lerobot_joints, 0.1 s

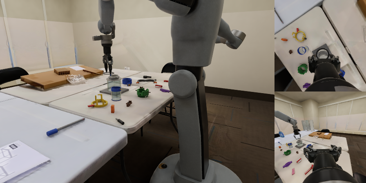R joints -113 44 97 85 43 -12 -79, 300 -585 316, 84 47 -28, 48 -88 -3, 102. L joints 138 80 -71 -74 134 -12 -56, 532 44 147, -1 1 -100, 85 -52 -1, 77. Camera -246 975 371, 49 -82 -29, -86 -51 0
{"right_j1.pos": -112.7, "right_j2.pos": 43.8, "right_j3.pos": 97.5, "right_j4.pos": 84.5, "right_j5.pos": 43.3, "right_j6.pos": -11.9, "right_j7.pos": -79.4, "right_grip.pos": 100, "left_j1.pos": 137.7, "left_j2.pos": 79.6, "left_j3.pos": -70.9, "left_j4.pos": -74.3, "left_j5.pos": 134.1, "left_j6.pos": -12.3, "left_j7.pos": -56.3, "left_grip.pos": 75}

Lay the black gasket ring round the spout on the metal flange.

{"right_j1.pos": -112.7, "right_j2.pos": 43.8, "right_j3.pos": 97.5, "right_j4.pos": 84.5, "right_j5.pos": 43.3, "right_j6.pos": -11.9, "right_j7.pos": -79.4, "right_grip.pos": 100, "left_j1.pos": 140.1, "left_j2.pos": 80.0, "left_j3.pos": -75.3, "left_j4.pos": -74.7, "left_j5.pos": 141.9, "left_j6.pos": -7.3, "left_j7.pos": -57.9, "left_grip.pos": 36}
